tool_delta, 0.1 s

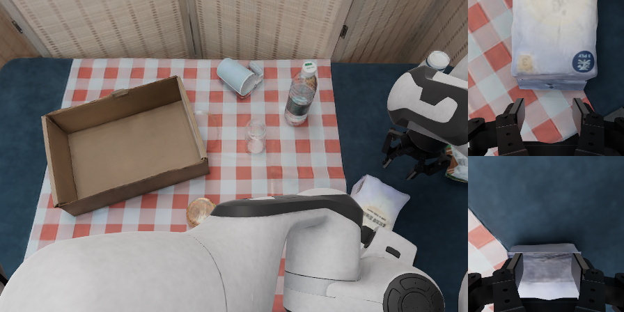R 373 734 297, -12 97 -19, 85 0 -53, 47. L 219 723 65, 9 98 19, 85 3 -52, 47. Camera 852, -1 91 41, 100 1 0

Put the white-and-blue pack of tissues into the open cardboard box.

R505503550500502500499 L495507546497499500499
